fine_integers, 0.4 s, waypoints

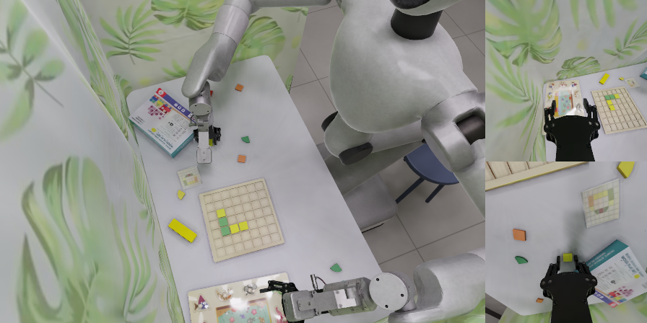R 415 -171 32, 0 0 -100, 97 -25 0, 35. L 428 378 242, 78 -14 -60, -17 -99 1, 71. Camera 482 351 985, -14 -39 -91, -94 34 0
41453,-17078,3186,24864,19167,-43,3475,42829,37811,24237,27286,-2290,13565,7060

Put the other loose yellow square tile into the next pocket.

41633,-17268,1097,24824,19195,2,3504,42822,37807,24225,27293,-2301,13559,7060
